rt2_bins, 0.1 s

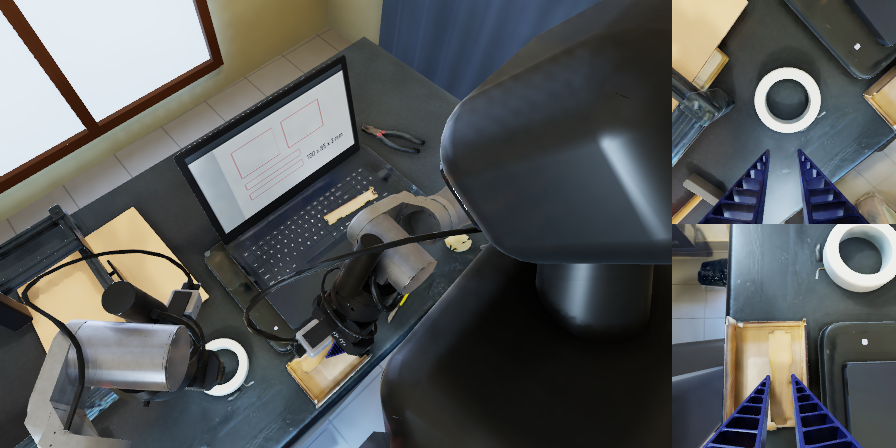R 219 79 49, 5 50 -87, 100 -8 1, 23. L 329 255 113, 11 -13 -99, -78 -63 0, 29. Camera 71 207 845, 34 -37 -87, -73 -68 0

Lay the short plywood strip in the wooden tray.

0 128 127 121 128 127 128 255 128 128 128 128 128 128 180
